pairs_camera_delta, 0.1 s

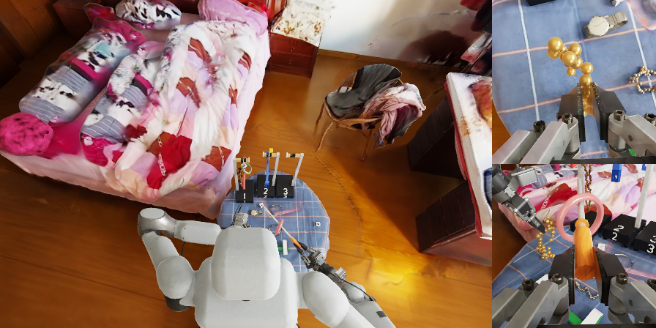R 235 370 1194, -61 -49 62, 78 -51 37, 18. L -10 321 1366, 11 8 99, 98 13 -12, 8. Camera 1442, -1 -53 -84

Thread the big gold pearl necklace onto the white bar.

R: position x=+0 y=+0 z=+0 rotation rx=+0.0 ry=+0.0 rz=+0.1 grip=-18 | L: position x=-6 y=-33 z=-29 rotation rx=+3.0 ry=+5.3 rz=+6.6 grip=-8
